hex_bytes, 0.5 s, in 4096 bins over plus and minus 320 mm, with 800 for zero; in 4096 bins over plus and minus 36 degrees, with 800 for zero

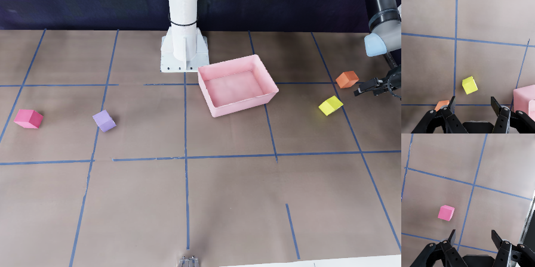R -835 592 374, -6 100 4, -96 -4 -28, 88. L 692 613 473, -9 98 17, -99 -8 -11, 88. Camera 807, 4 91 42, 100 -5 0

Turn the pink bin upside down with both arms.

8008008008008008000006E2B3998B74559F6EF000
